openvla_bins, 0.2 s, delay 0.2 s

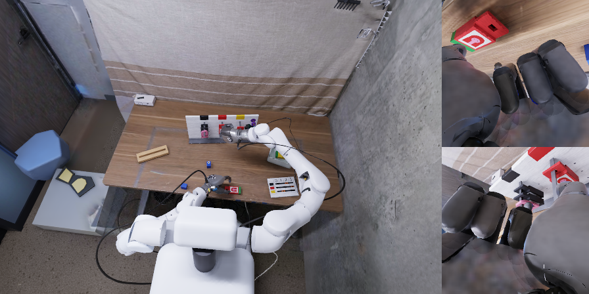R 41 -93 1388, -10 -37 92, 99 -8 7, 43, tips -25 -138 238, -22 -187 238, -4 -138 138, 19 -142 130, 32 -145 124. L 44 235 1430, 48 49 73, 6 -84 53, 52, tips -54 138 231, -52 197 232, -18 138 131, 4 142 127, 23 144 123. Camera 1394, 2 -54 -84

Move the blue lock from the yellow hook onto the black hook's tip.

145 137 134 135 127 127 112 128 128 128 128 128 128 128 128 128 128 128 128 128 128 128 128 128 128 128 128 128 147 128 128 128 128 128 128 128 128 128 128 128 128 128 128 128
